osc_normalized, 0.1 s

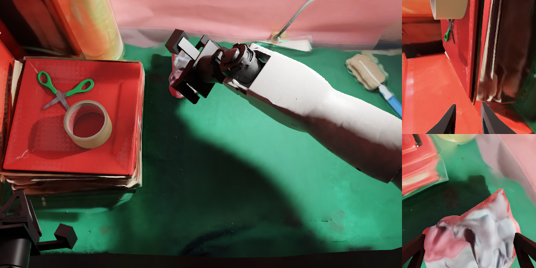R 637 70 60, 39 53 -76, 85 -52 7, 89. L 337 380 125, 92 9 -39, -39 0 -92, 26. Camera 166 49 946, 34 -1 -94, -3 -100 0

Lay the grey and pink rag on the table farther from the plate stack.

[-0.004, 0.007, -0.039, 0.000, 0.000, 0.000, -1.00, 0.000, 0.000, 0.000, 0.000, 0.000, 0.000, 0.43]
